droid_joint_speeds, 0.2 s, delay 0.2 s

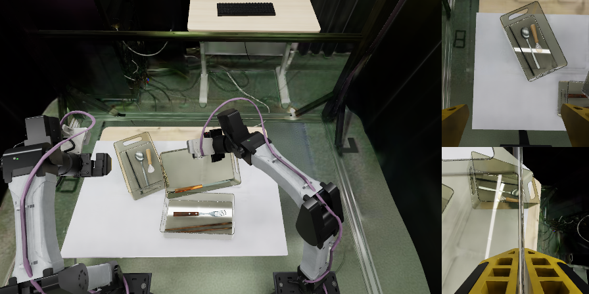R joints 35 109 100 -32 -25 -70, 391 50 249, 31 74 -60, 78 16 61, 3. L joints 14 77 98 -83 6 10, 276 361 320, 48 0 -88, 3 -100 2, 94. Camera -103 -1 959, 57 -3 -82, -1 -100 3

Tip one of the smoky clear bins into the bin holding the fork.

[0.18, -0.22, -0.32, 0.39, 0.09, -0.16, 1.00, 0.00, 0.00, 0.00, 0.00, 0.00, 0.00, 0.00]
